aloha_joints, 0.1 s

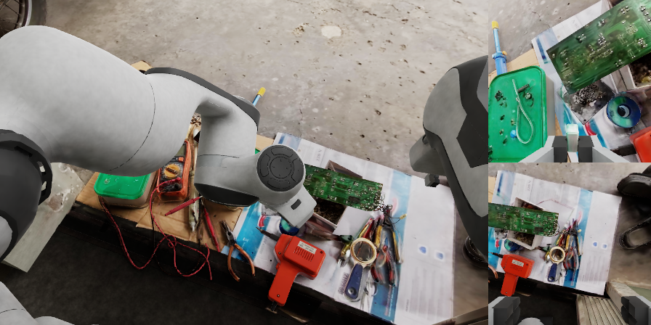R joints -10 -34 -15 -147 -8 112 27, 323 -399 370, -1 3 -100, -3 -100 -3, 78. L joints -29 10 -10 -141 53 158 -5, 383 -99 158, 37 4 -93, -56 -79 -26, 8. Camera 6 -100 840, 54 8 -83, 15 -99 0
[-0.512, 0.166, -0.182, -2.466, 0.920, 2.755, -0.094, 0.10, -0.180, -0.602, -0.270, -2.560, -0.144, 1.954, 0.463, 1.00]

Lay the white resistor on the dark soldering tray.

[-0.563, 0.332, -0.133, -2.351, 1.092, 2.766, -0.291, 0.05, -0.180, -0.602, -0.270, -2.560, -0.144, 1.954, 0.463, 1.00]
